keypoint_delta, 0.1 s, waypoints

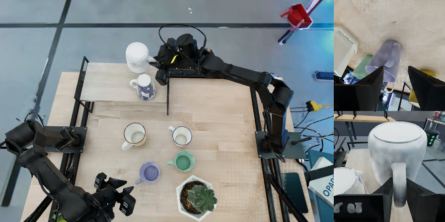R -66 639 466, -88 37 29, 28 -9 96, 14. L -157 779 -12, 53 78 32, -80 33 50, 35. Camera 899, -1 93 36, 100 1 0

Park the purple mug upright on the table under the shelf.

R499499500506504513498508487 L500503493498497512502499500
